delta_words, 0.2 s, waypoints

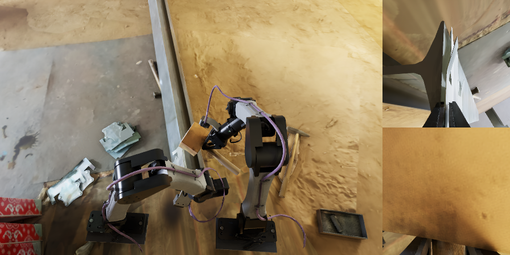R 57 819 425, -69 69 -21, 28 52 81, 25. L -31 896 319, -31 76 56, -90 -43 9, 3. Camera 1023, 0 85 53, 100 0 0

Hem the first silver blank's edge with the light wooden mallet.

R right 72 down 17 near 4 tipnear 3 cw 19 tipright 12 close 25 L close 3
